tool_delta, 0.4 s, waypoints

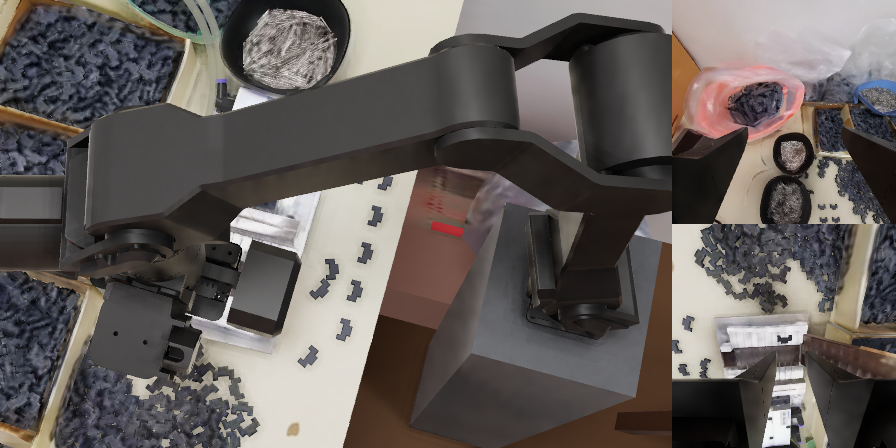R -132 687 170, -11 99 4, -96 -12 26, 26. L -264 477 -151, -74 64 22, 27 -2 96, 86. Camera 756, -1 95 30, 100 1 0

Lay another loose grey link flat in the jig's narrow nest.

R449480504503499546501 L500500500
